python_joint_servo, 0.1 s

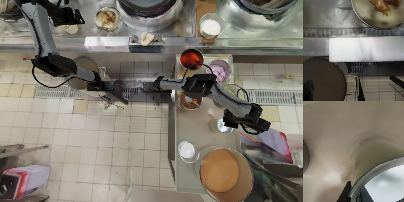R joints -117 132 120 -73 -2 -16, -213 -628 100, -2 -9 -100, -98 21 0, 8. L joints 13 77 98 -85 6 10, 272 256 317, 45 0 -89, 2 -100 2, 98. Camera -263 -228 870, 19 7 -98, 4 -100 -6
right.servo_j([-2.050, 2.299, 2.092, -1.276, -0.031, -0.274])
right.gripper.move(0.008)
left.servo_j([0.234, 1.345, 1.705, -1.476, 0.106, 0.179])
left.gripper.move(0.098)

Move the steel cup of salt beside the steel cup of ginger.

right.servo_j([-2.047, 2.271, 2.088, -1.270, -0.027, -0.273])
right.gripper.move(0.000)
